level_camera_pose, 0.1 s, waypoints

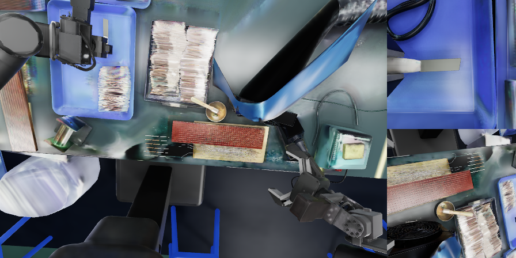R 223 564 -254, -51 84 18, 33 0 94, 104. L -274 757 62, 0 100 0, 99 0 -14, 22. Camera 797, 1 97 -25, 100 -1 0
R556641187449584518533500594104 L431689265500600500599500486022

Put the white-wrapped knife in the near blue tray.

R556641186448584518533500594104 L432692266500600500599500483000
